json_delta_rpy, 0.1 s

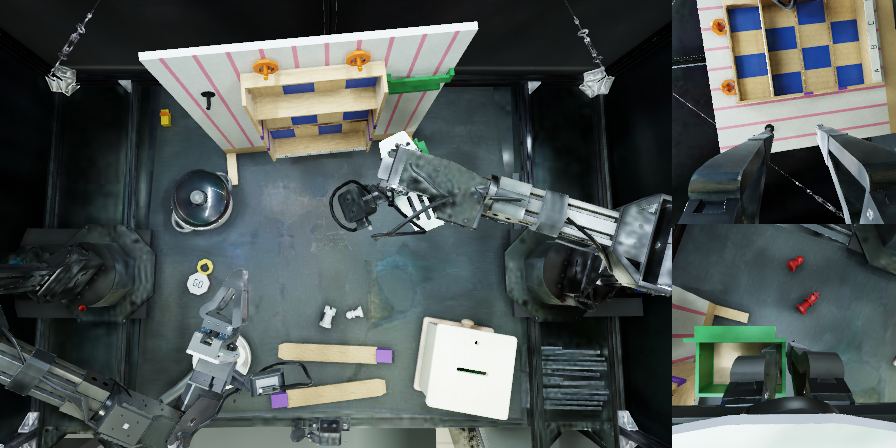R 147 -153 201, 8 -30 -95, -93 -36 3, 3. L 0 128 280, 92 -37 -13, -11 7 -99, 30. Camera 15 -2 855, 11 -1 -99, 0 -100 1

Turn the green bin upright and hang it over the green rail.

{"right": {"position": {"x": 4.4, "y": -2.5, "z": 7.5}, "rotation": {"roll": 0.2, "pitch": 0.1, "yaw": 4.0}, "grip": 0.00}}
